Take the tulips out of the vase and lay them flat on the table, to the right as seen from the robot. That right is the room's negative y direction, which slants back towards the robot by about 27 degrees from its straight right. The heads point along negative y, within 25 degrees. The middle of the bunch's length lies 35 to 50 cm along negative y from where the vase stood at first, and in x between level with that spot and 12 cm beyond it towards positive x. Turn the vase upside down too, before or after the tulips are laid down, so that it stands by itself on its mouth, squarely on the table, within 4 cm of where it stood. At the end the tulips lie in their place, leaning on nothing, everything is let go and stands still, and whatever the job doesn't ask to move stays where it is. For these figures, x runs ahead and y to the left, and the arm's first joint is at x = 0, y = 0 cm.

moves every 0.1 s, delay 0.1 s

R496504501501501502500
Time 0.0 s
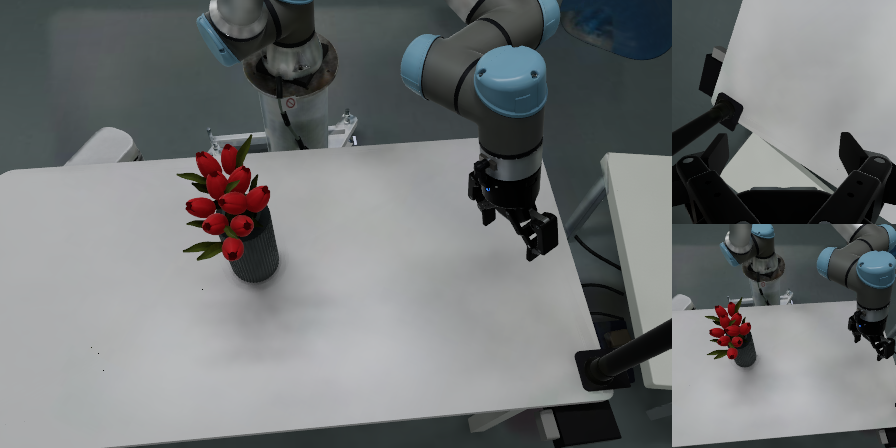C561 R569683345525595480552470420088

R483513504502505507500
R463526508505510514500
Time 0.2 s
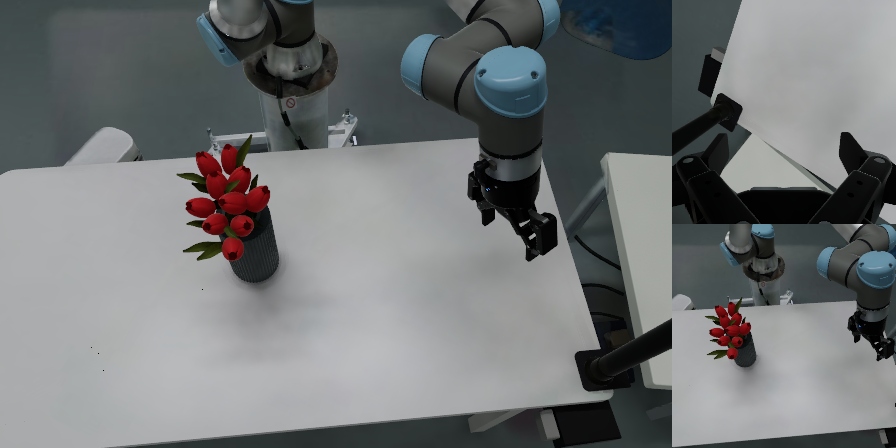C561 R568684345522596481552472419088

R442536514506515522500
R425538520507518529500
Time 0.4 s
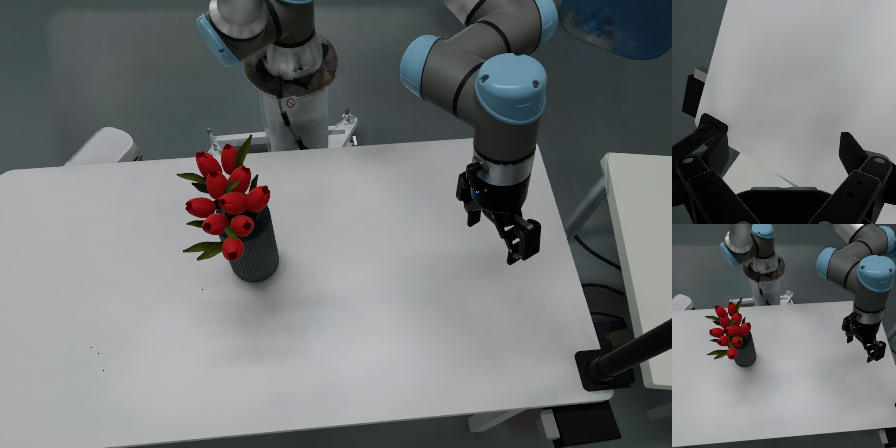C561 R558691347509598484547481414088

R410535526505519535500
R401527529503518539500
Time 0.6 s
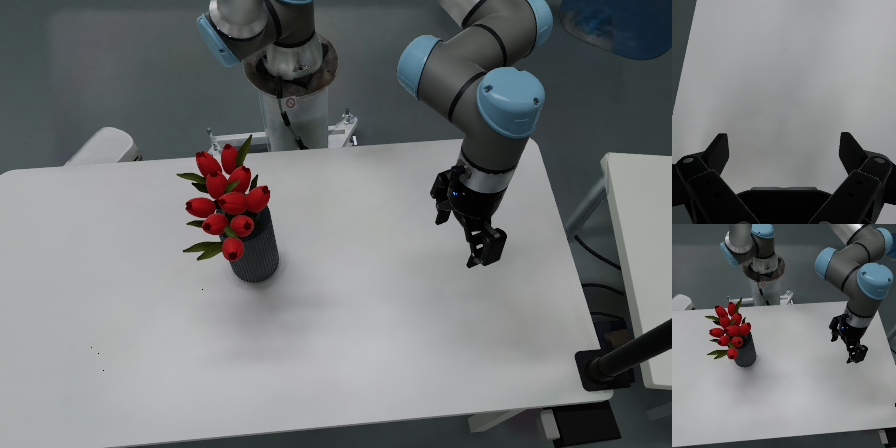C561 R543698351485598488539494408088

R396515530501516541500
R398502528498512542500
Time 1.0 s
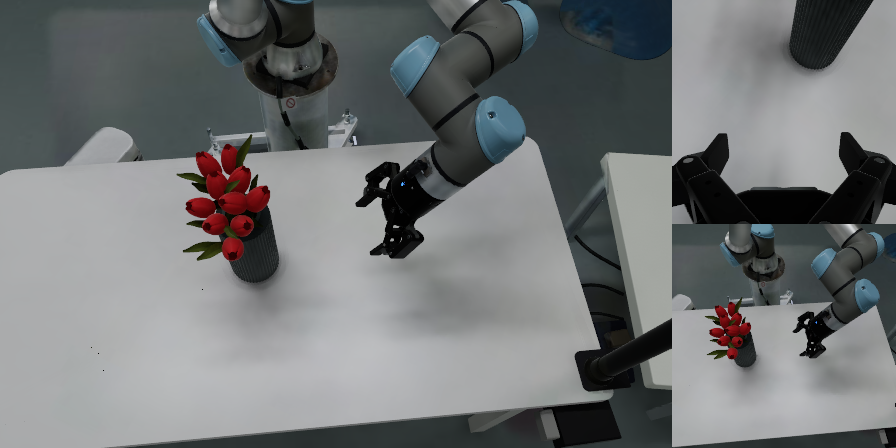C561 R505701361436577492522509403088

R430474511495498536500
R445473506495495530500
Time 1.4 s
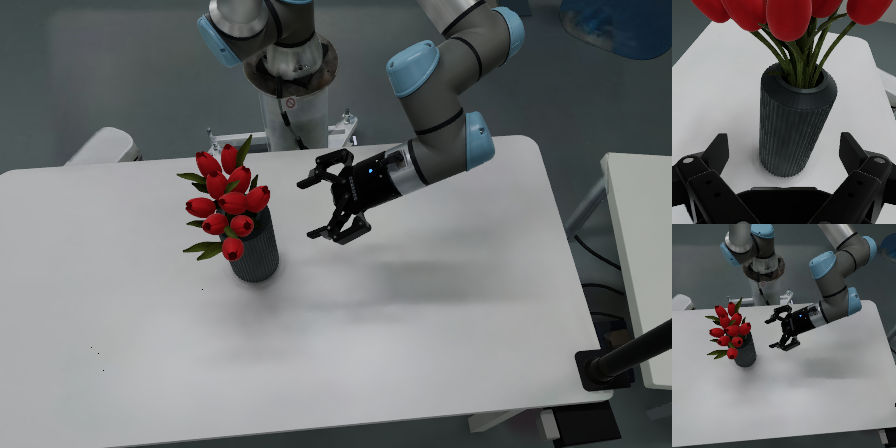C561 R483692364412544485523511403088

R485487499498496510500
R494494499499498504500
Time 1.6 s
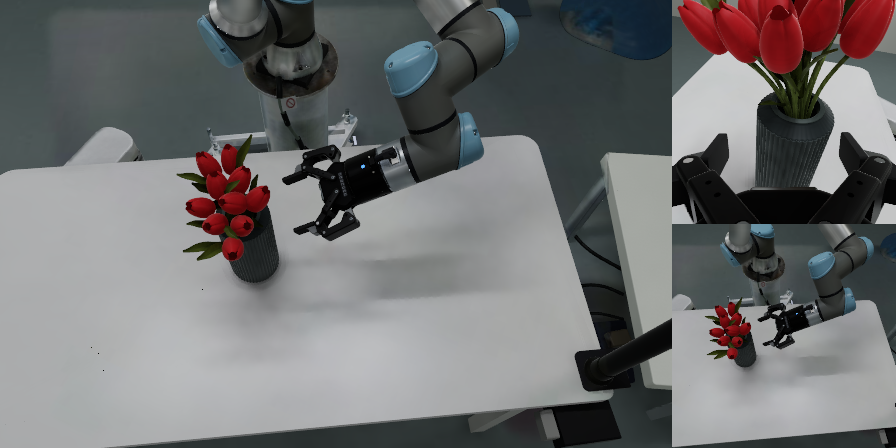C561 R480689363409537481525511404088

R498498500
hold
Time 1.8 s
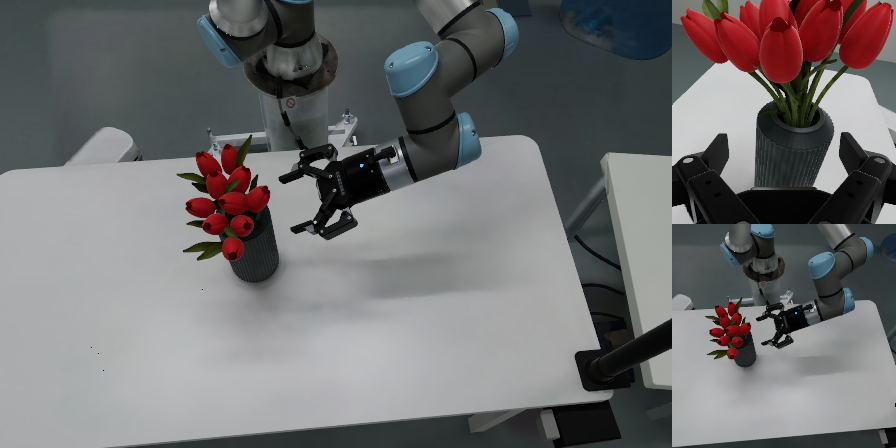C561 R479689363409536480525512404088

hold
hold
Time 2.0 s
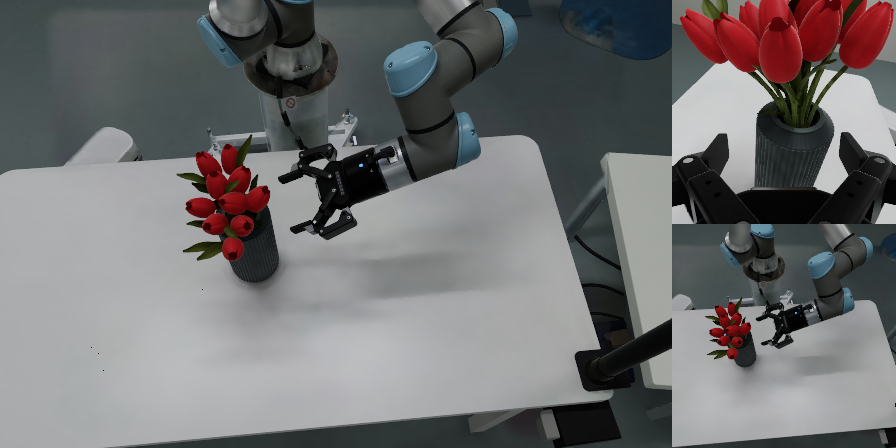C561 R479689363409536480525511404088

R495502499500500502500
R490505499499500504500
R489506499499500505500
R488505499499500505500
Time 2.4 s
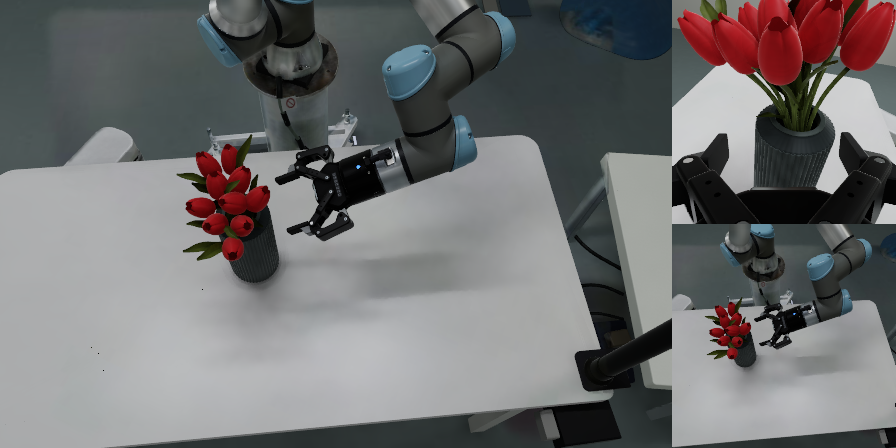C561 R477690363408533480525511404088

R487505498499500505500
R488504498500500504500
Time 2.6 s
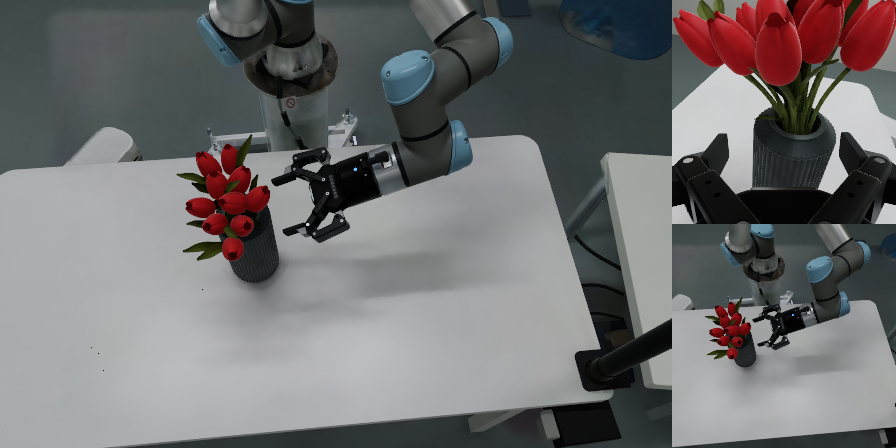C561 R475691363407530480525511404088

R488504498499500505500
R487503498499500505500
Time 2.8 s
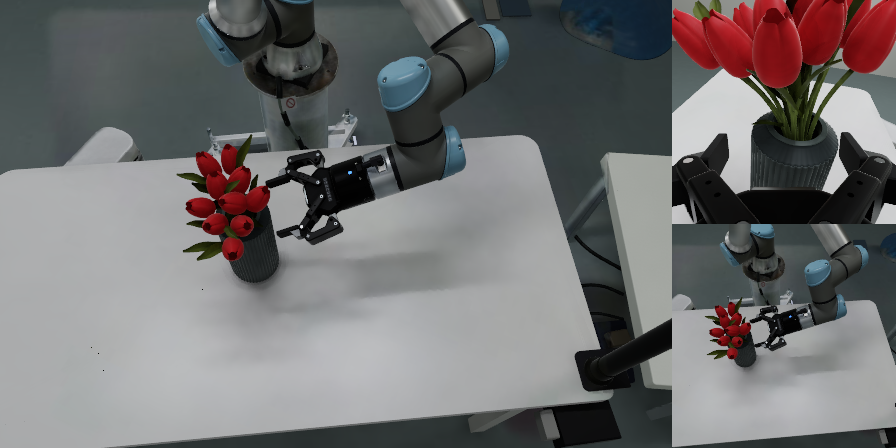C561 R473691362406528479525512404088

R489503498499500504500
R488501498500500504500
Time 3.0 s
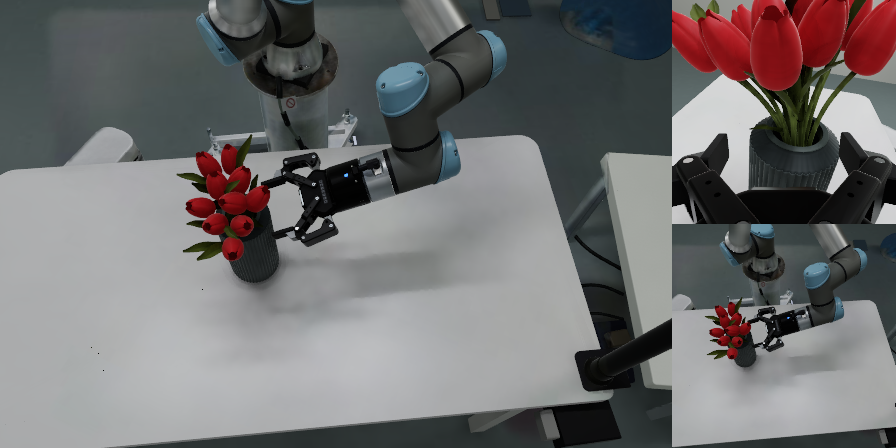C561 R470692362405524479524511404088

R487501498500500505500
R489501498499500505500
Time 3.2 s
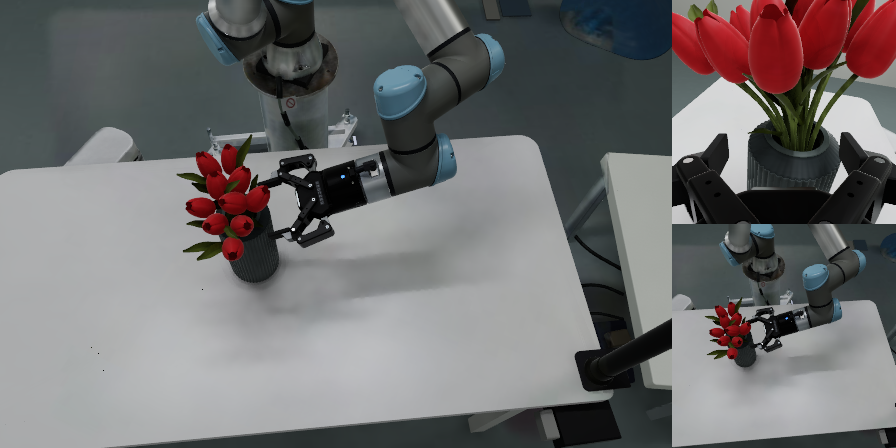C561 R468691362405522479524512404088

R489501498499500504500
R487500497499500505500
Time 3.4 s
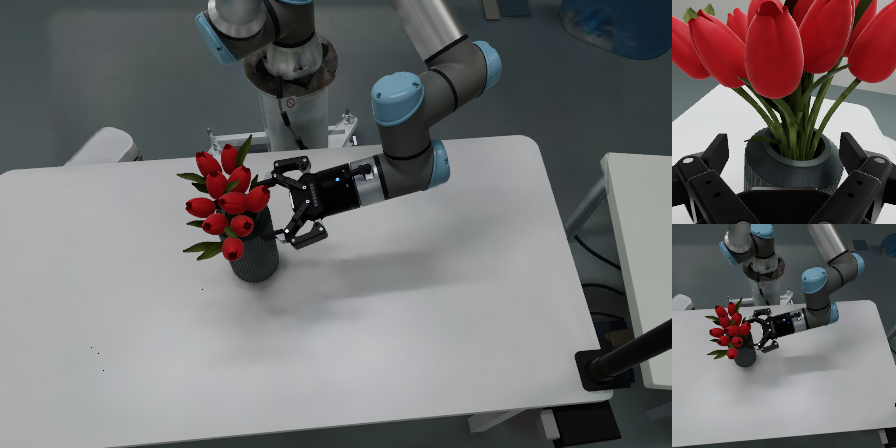C561 R467692361404519479524512404088

R489500497499500504500
R490501497
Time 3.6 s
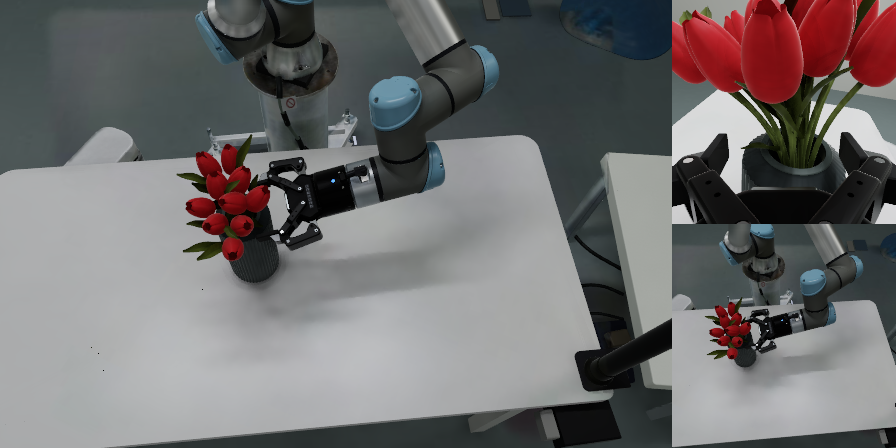C561 R464692361404516479523512404088

R489500497
R486500497
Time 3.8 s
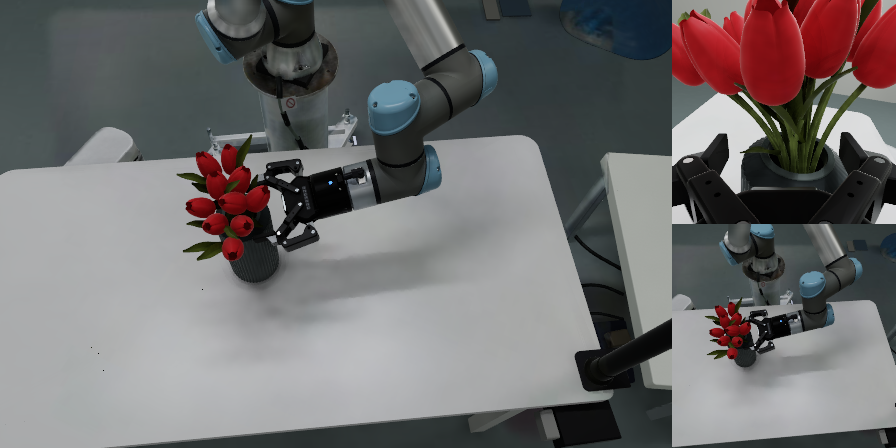C561 R462692360404516479523512403088

R487500498
R490500498
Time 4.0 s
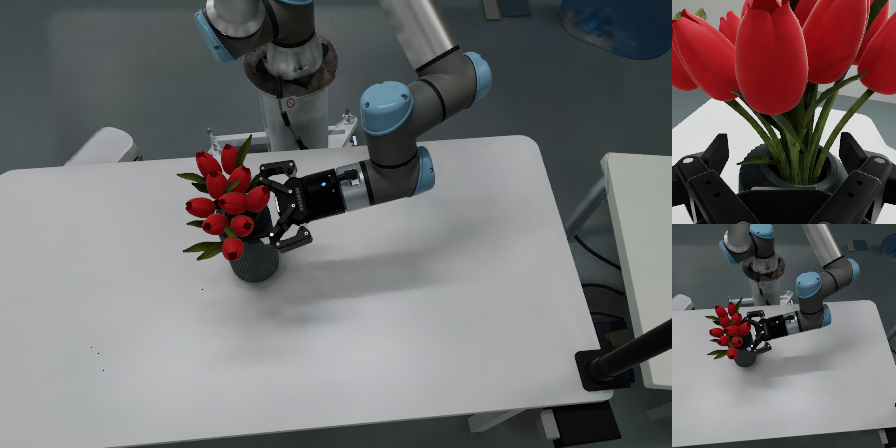C561 R460692360404516479523512403088

R491500498
R495500499
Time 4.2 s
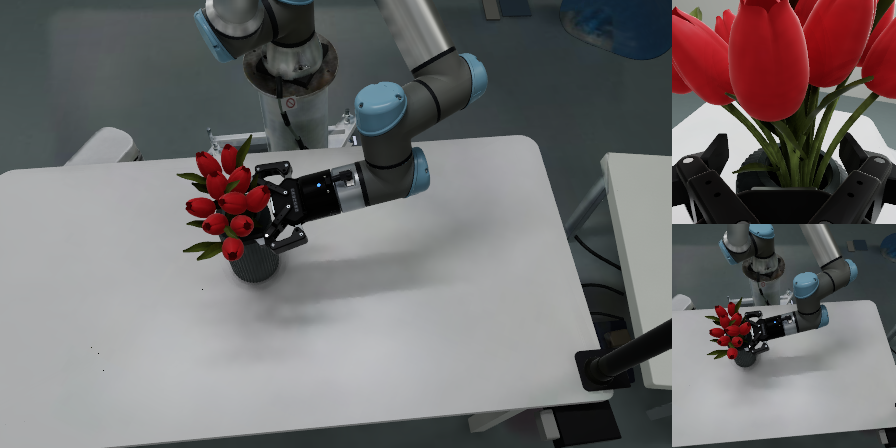C561 R459692359404516479523512403088

R496500500
R498500500500500500460
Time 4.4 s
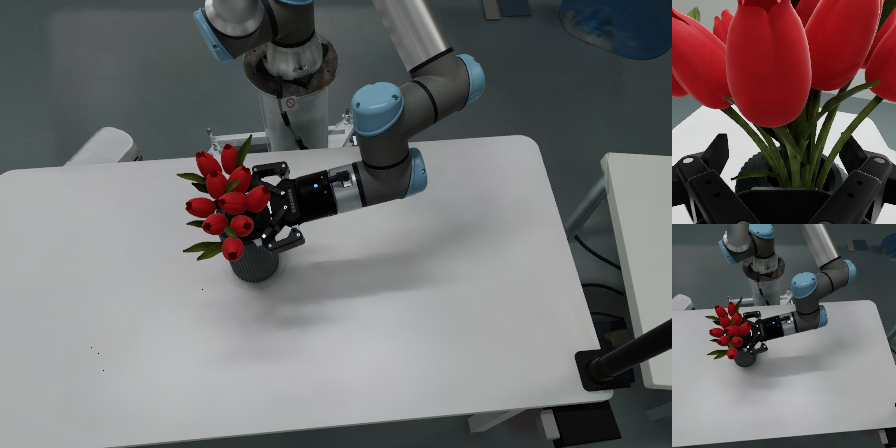C561 R458692359404516479523512403088

R499500500500500500460
R500500500500500500460
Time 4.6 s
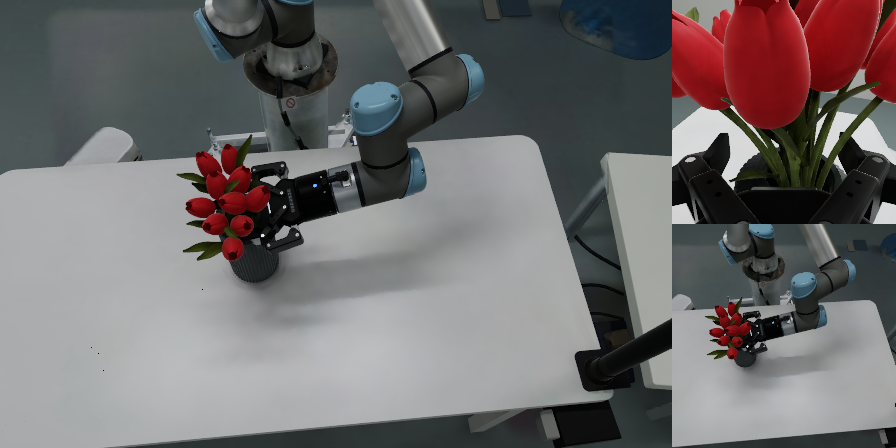C561 R458692359404516479523512403069

R500500500501500500460
R500500500501500500460
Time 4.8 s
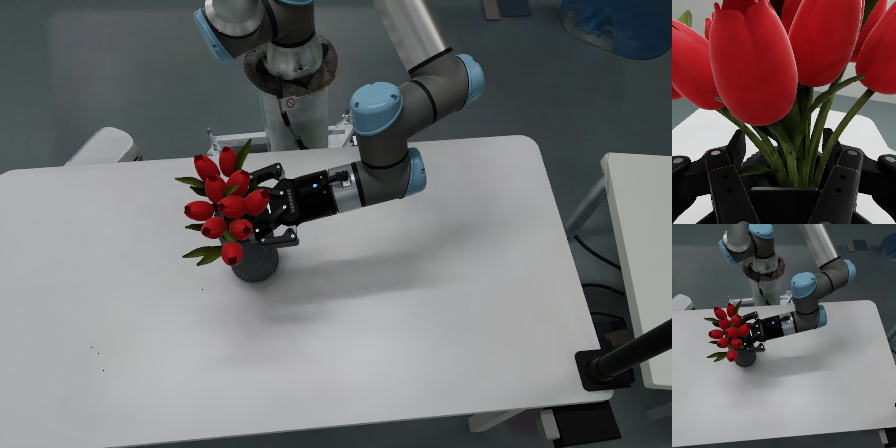C561 R458692359404516479523512403063

R500500500500501500460
R500500500500501500460
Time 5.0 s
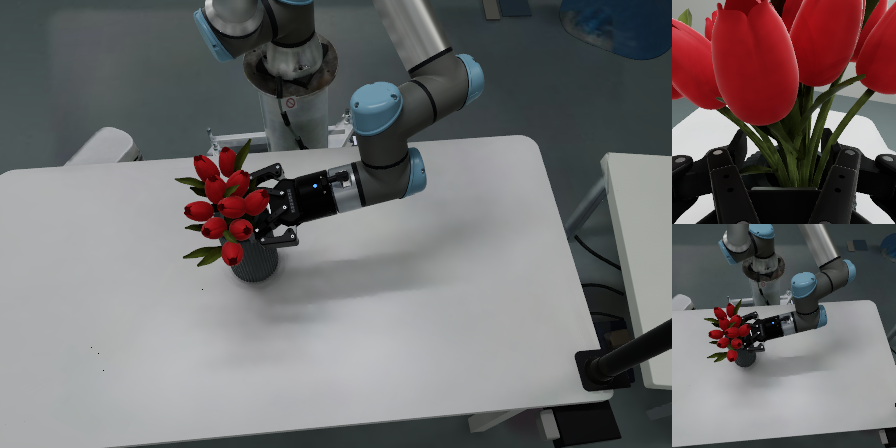C561 R458692359404516479523512404062

R500500500500500500460
hold
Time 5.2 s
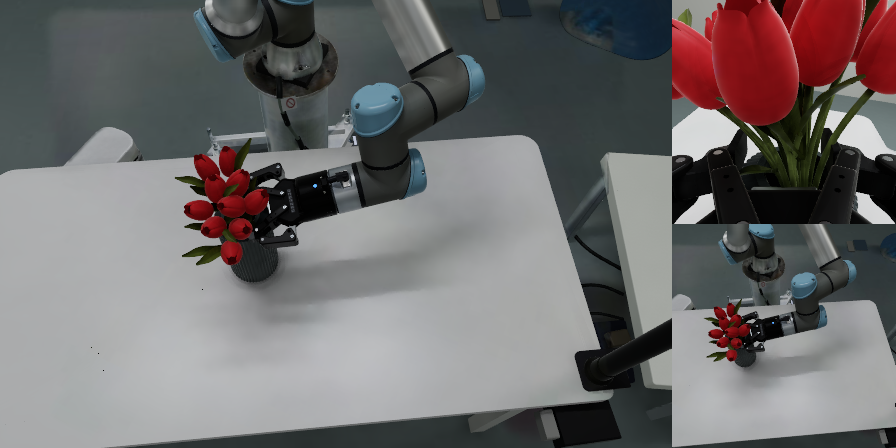C561 R458692359403516479523512403062

hold
hold
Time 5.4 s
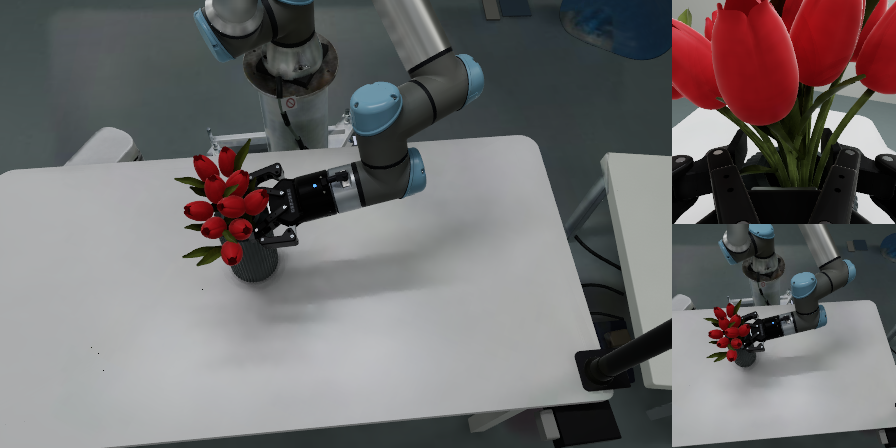C561 R458692359404516479523512404062

hold
R500496500
R499492499
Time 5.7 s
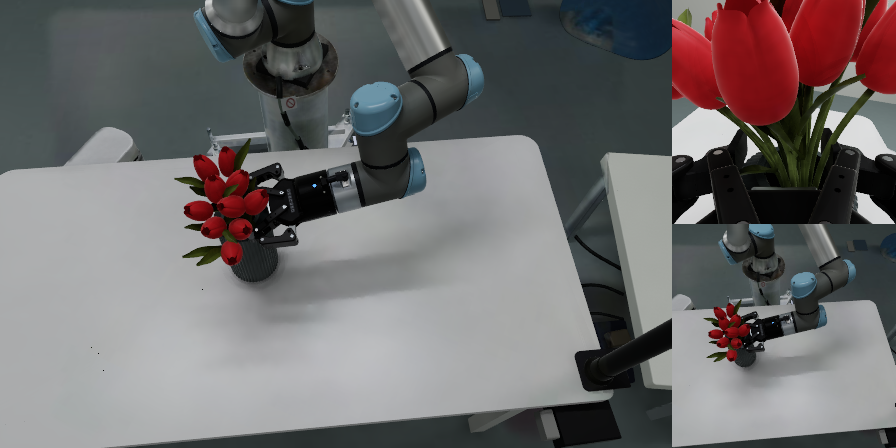C561 R458692359404516479523512404062

R498481499
R497474498
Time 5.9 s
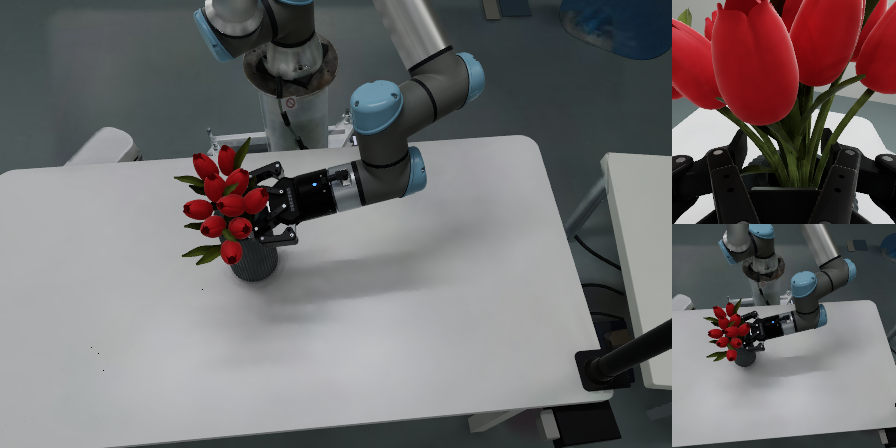C561 R457689359403516479523513404062

R495459495
R493451492
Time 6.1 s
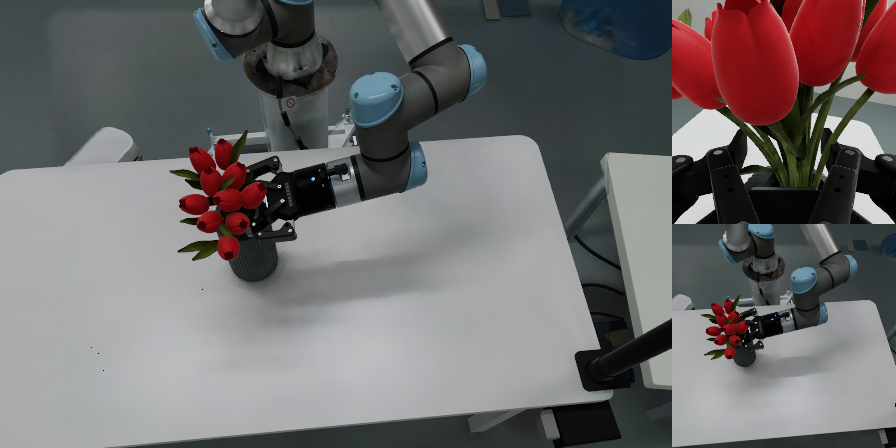C561 R457683359403515479523513404062

R493441489
R495439488
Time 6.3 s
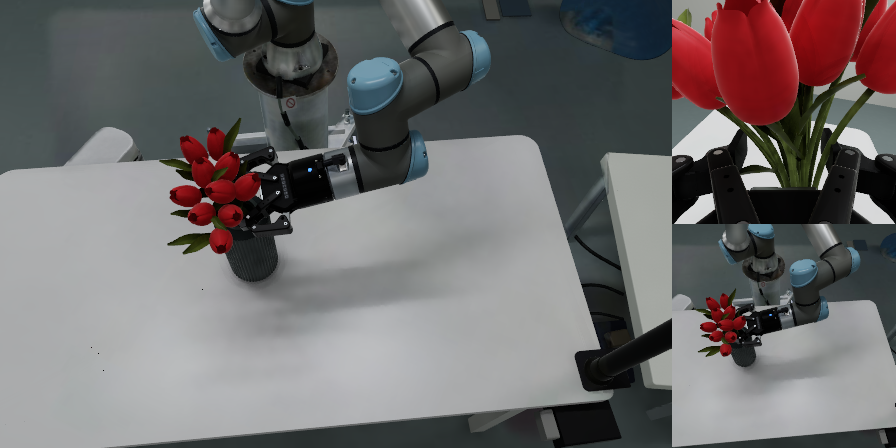C561 R455673357403516479523513404062

R498437489
R501437492
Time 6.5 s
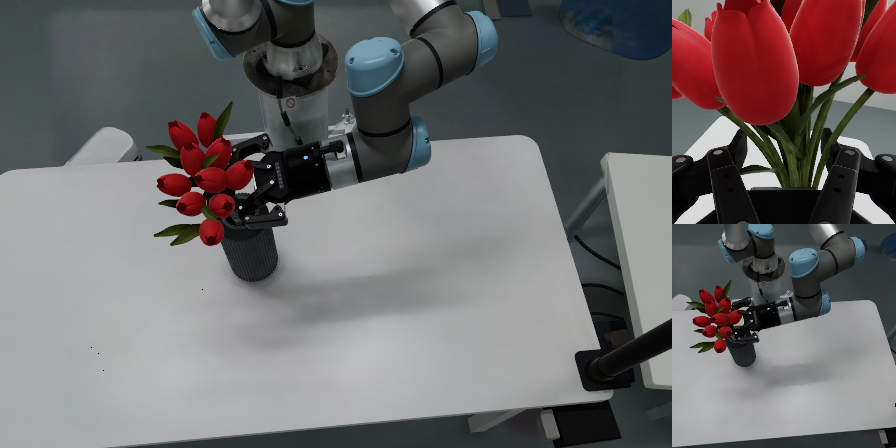C561 R455662355404516479523513404062

R502439494
R502440495
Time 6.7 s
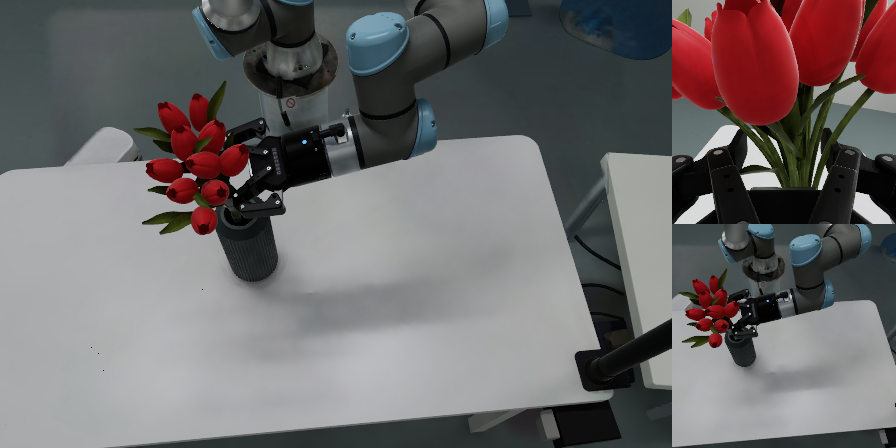C561 R456651354403516479523513404062

R492449501506500497490
R483457506513500494490
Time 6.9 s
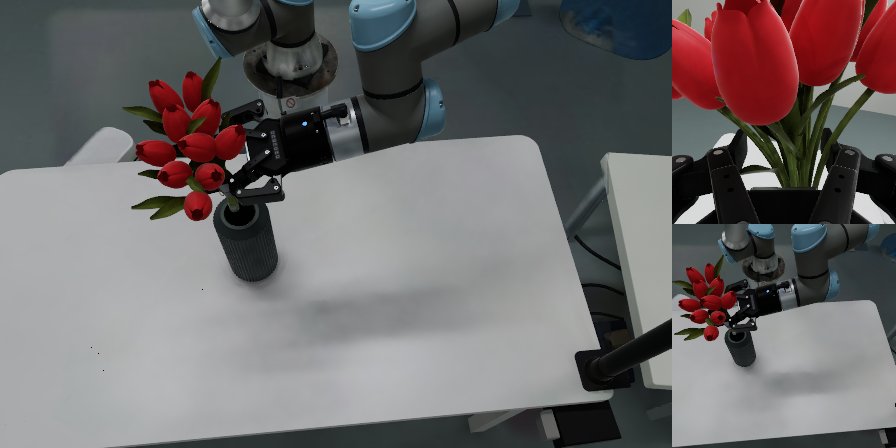C561 R456641353404516479523514404062

R474465511517500492490
R474467511515500493490
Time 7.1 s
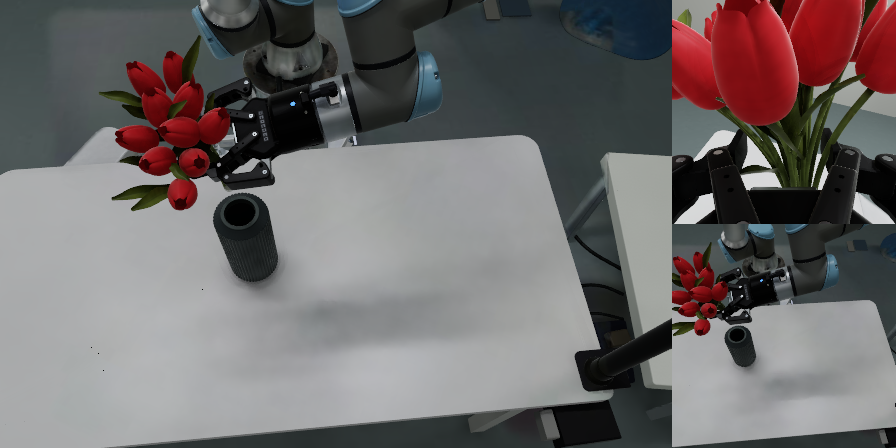C561 R451634355405523481524524406062

R477474510512500495490
R482480507509500496490
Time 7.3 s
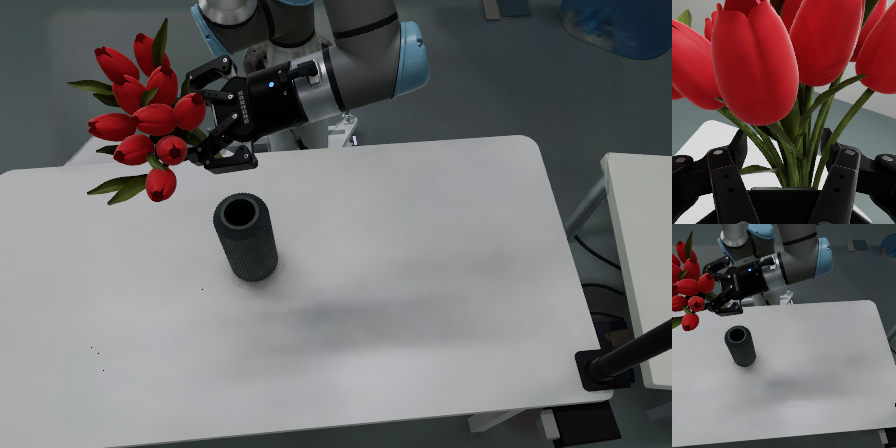C561 R447629357405528484525531408062

R490490503504500498490
R496495502
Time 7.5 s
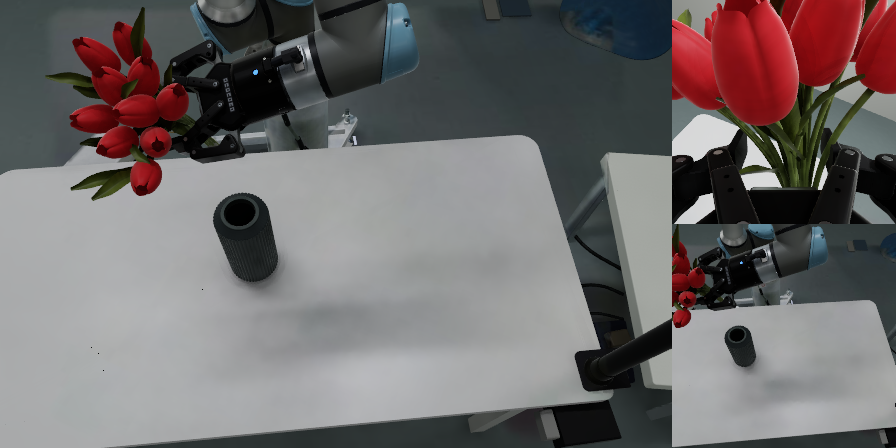C561 R444627357406530485526534410062

hold
hold
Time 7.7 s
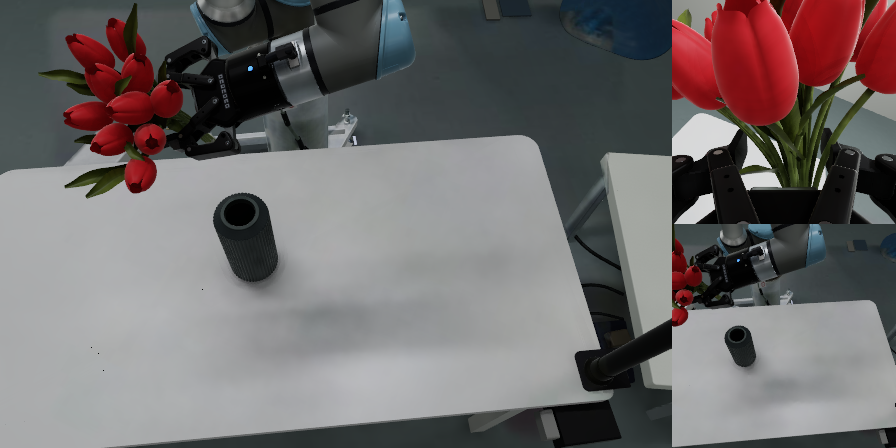C561 R444627357406530485525534409062

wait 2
R498501500500501499490
R494507501500503498490
R488515503501505496490
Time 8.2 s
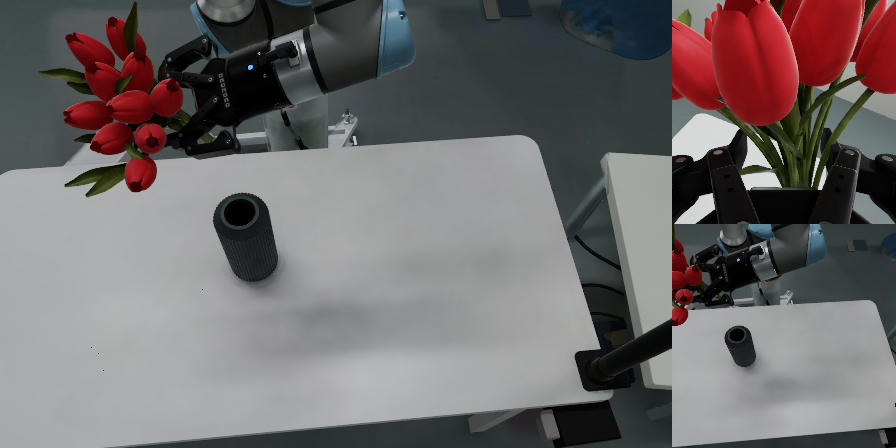C561 R444627358406531486525533409062

R482524505501507495490
R476533507501510493490
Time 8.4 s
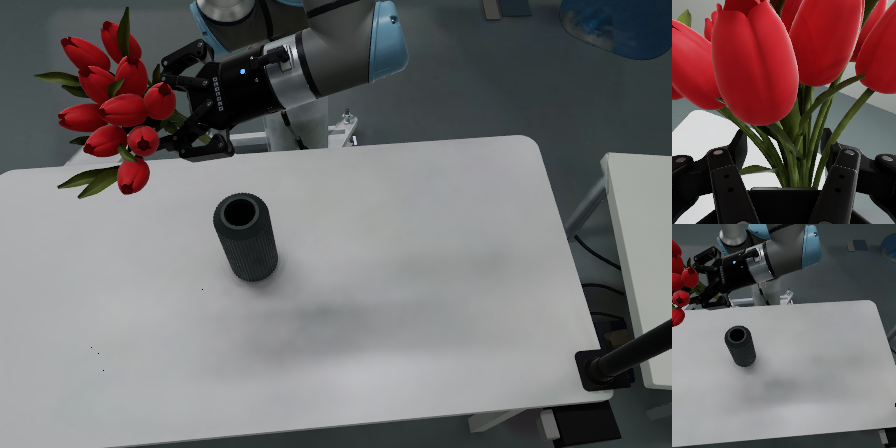C561 R441631358407534490522533408062

R470541509501512491490
R466548510501514489490
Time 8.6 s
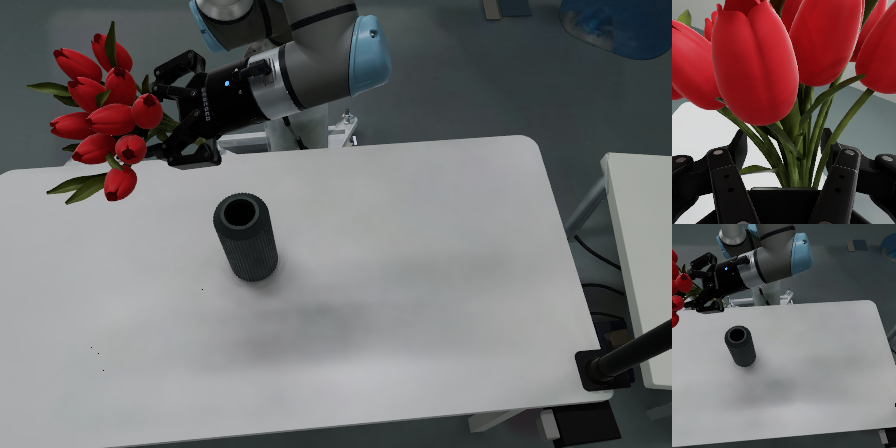C561 R436637360408539497517532407062

R463554512500515487490
R462559513499516486490
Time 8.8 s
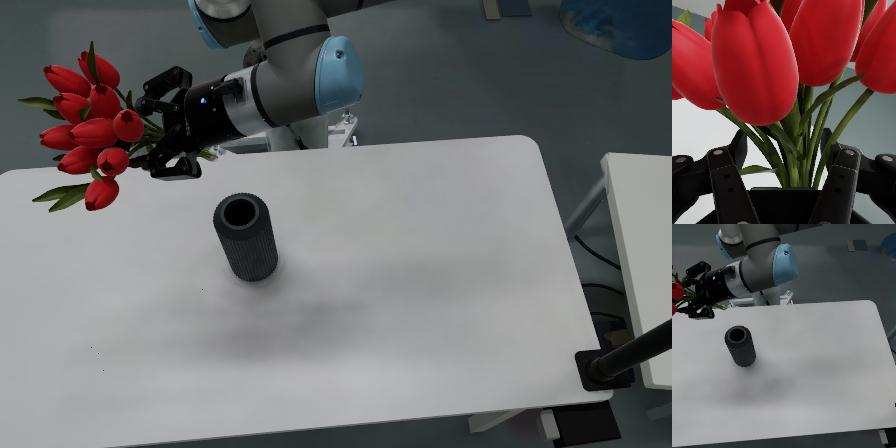C561 R429647362411546505511531406062

R460564515499516484490
R459567515498516483490
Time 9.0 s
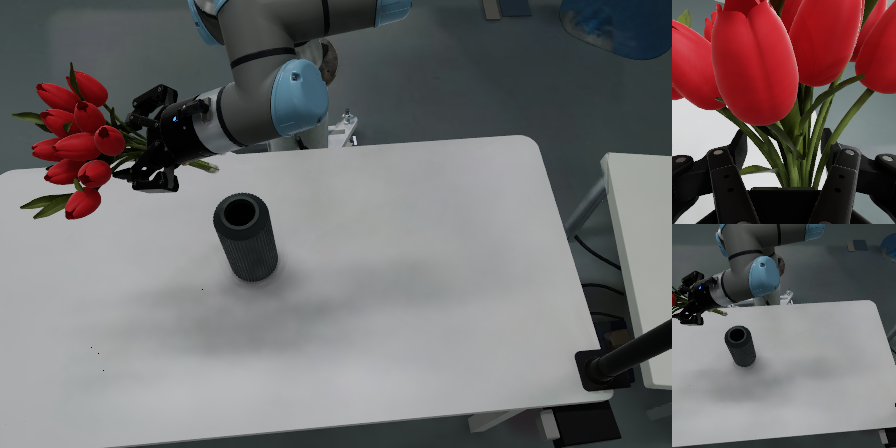C561 R422658364417555513504529404062

R458569516496516481490
R458570516495515481490
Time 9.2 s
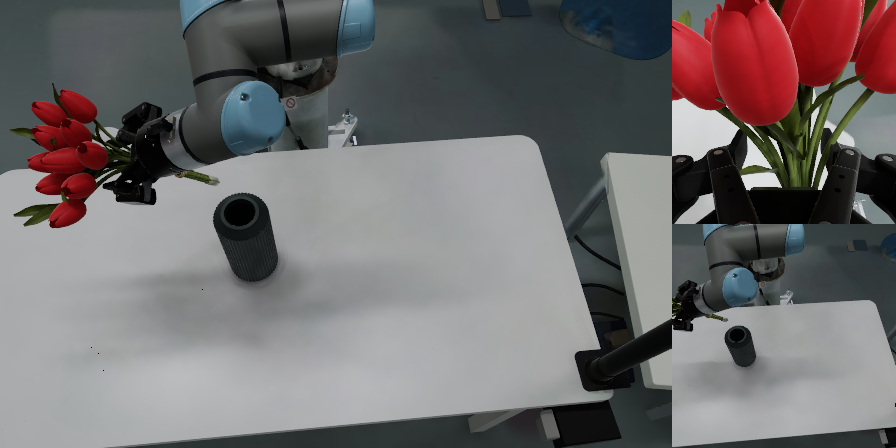C561 R415670367426564520498527404062

R458570516493514480490
R459569516492513480490
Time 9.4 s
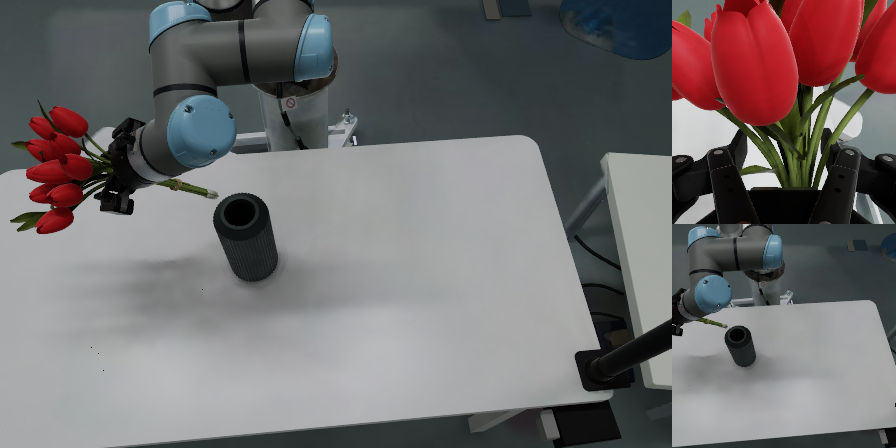C561 R407682369437574524492524403062

R459566516490512481490
R459563515489510482490
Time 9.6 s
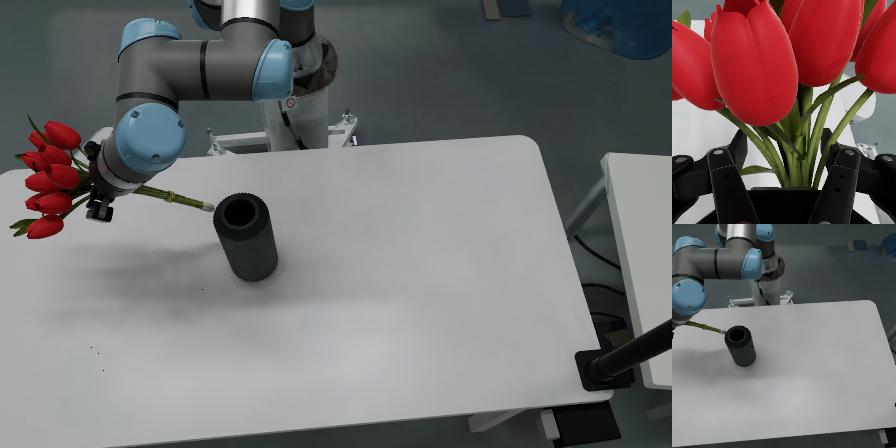C561 R400694372448582523487519403062

R459559515487509483490
R460554515485508483490
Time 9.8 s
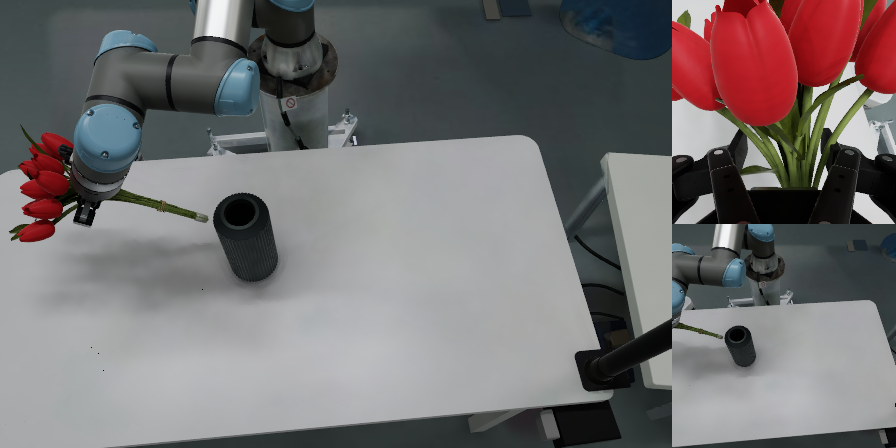C561 R392705374459589519483513402062

R461548516484507485490
R462542517484505487490
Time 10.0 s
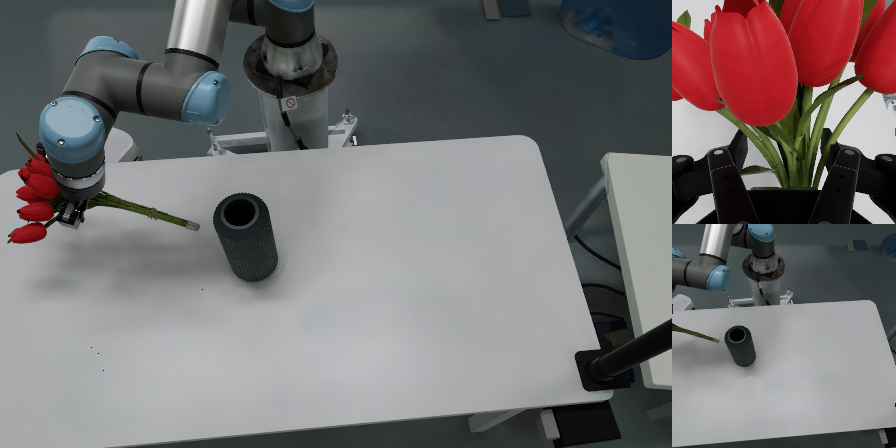C561 R385714377469594511479505402062

R464536517484504490490
R466531518484503491490
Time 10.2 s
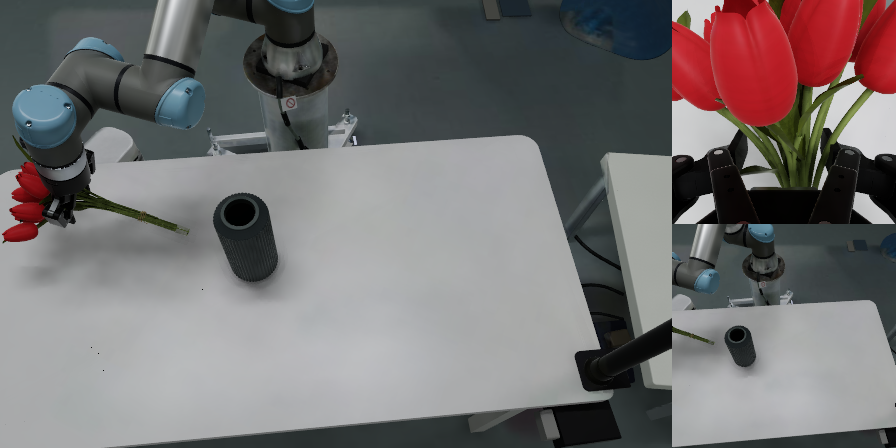C561 R378721380476597502477497403062

R468525518485502493490
R470521518486501495490
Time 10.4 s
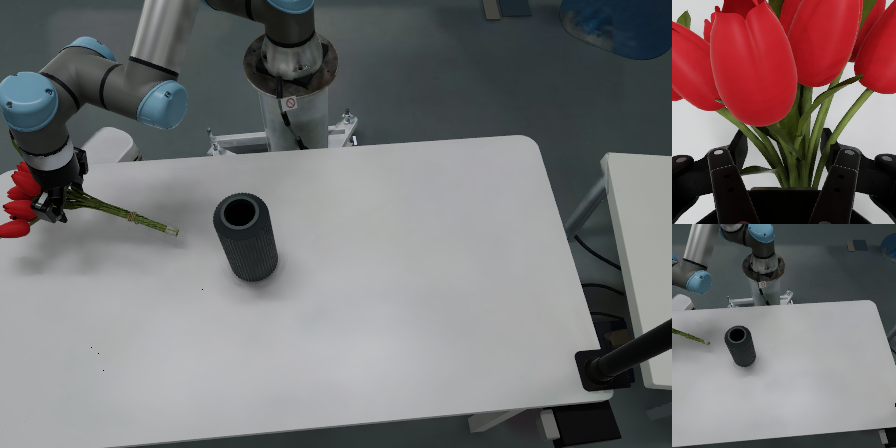C561 R372725383481598493475488404062

R474516517487501496490
R478513517488501497490
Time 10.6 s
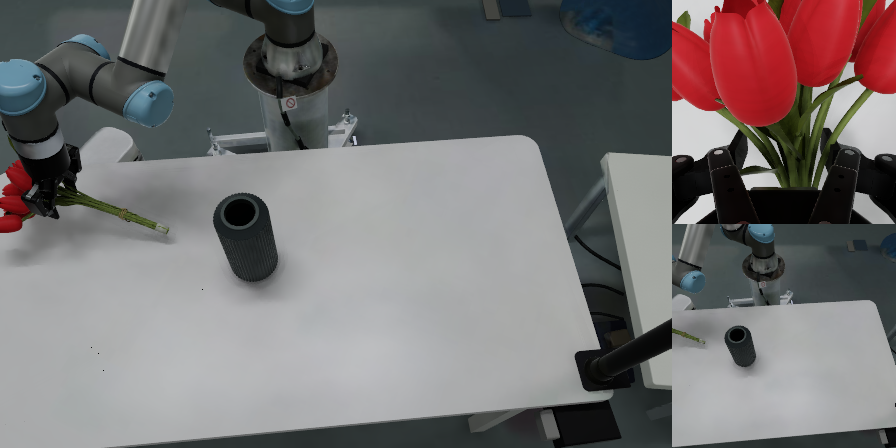C561 R367728386483597485474481405062

R482509515490500498490
R485507513492500499490
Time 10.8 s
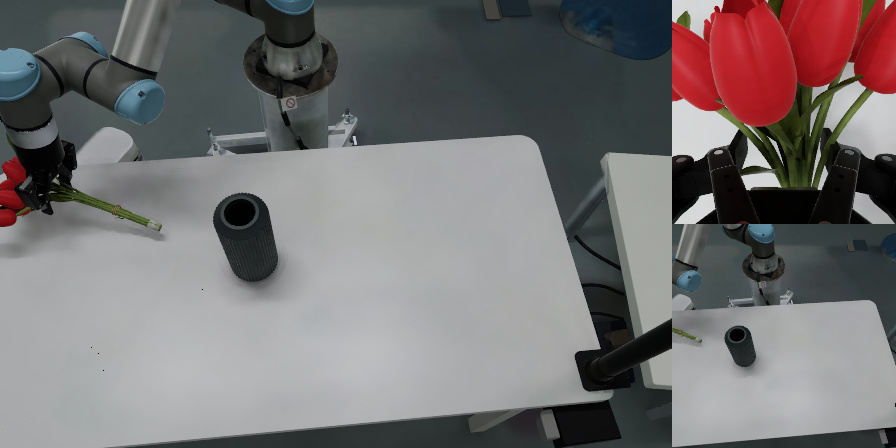C561 R364730389485596478473474407062

R489505510494500500490
R494504507496500500490
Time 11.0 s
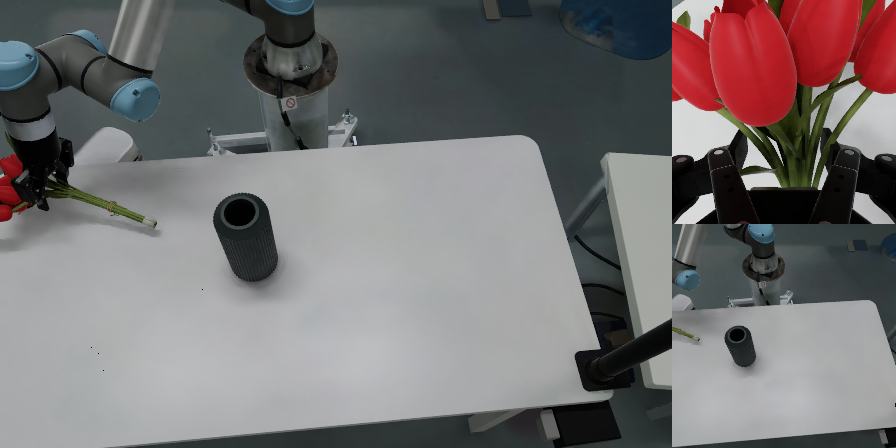C561 R361730390485595474473470408062

R498503503
R500502501
